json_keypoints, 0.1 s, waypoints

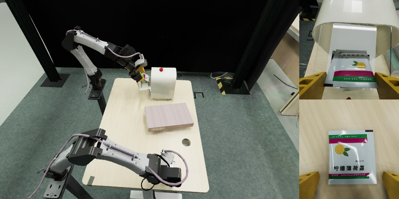R 486 -260 13, 20 46 -86, 91 -41 0, 93. L 344 289 167, 73 3 -69, 6 -100 2, 68. Camera 444 -575 836, -5 69 -72, 100 6 0
{"right": {"points": [462.0, -315.2, 116.8, 435.0, -236.9, 13.3, 537.9, -282.7, 13.1]}, "left": {"points": [257.2, 285.4, 249.2, 347.2, 245.1, 167.6, 341.8, 333.4, 166.1]}}

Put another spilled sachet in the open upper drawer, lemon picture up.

{"right": {"points": [462.5, -314.7, 115.1, 437.1, -237.6, 11.5, 535.8, -282.0, 10.8]}, "left": {"points": [256.0, 286.0, 249.2, 346.7, 240.1, 168.1, 340.3, 340.2, 166.4]}}
